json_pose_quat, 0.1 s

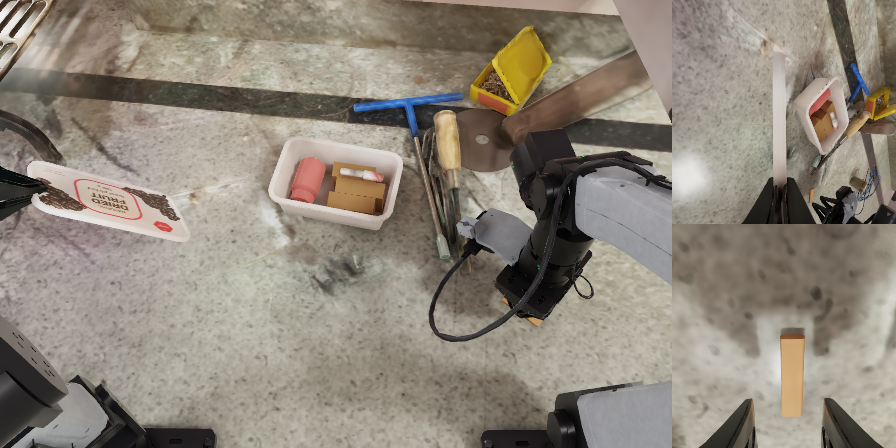R 189 -222 41, 0 -1 -100, 75 -66 0, 34. L 225 321 237, 50 -44 -75, 57 -47 67, 5. Camera -120 -10 730, 52 3 -85, 1 -100 -3
{"right": {"position": [0.189, -0.222, 0.041], "rotation": [0.003, 0.912, 0.409, -0.003], "gripper": 0.034}, "left": {"position": [0.225, 0.321, 0.237], "rotation": [0.327, 0.847, 0.394, 0.143], "gripper": 0.005}}

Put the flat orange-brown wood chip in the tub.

{"right": {"position": [0.192, -0.222, 0.030], "rotation": [0.003, 0.913, 0.409, -0.003]}, "left": {"rotation": [0.327, 0.847, 0.394, 0.142], "gripper": 0.000}}
